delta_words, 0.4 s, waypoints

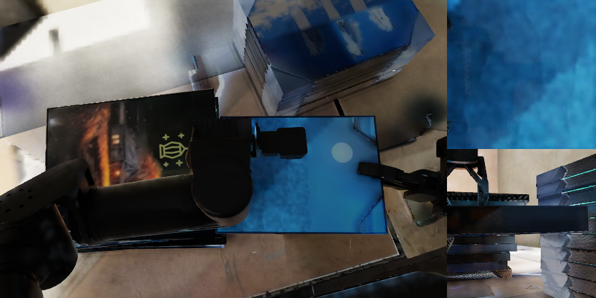R 305 800 173, -97 -3 25, -3 100 0, 23. L 16 769 163, 5 100 -1, 5 -1 -100, 78. Camera 923, 0 96 27, 100 0 0

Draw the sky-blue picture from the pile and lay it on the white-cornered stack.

R right 24 down 8 near 2 ccw 1 tipright 3 close 23 L right 7 up 29 away 2 tipright 4 close 1
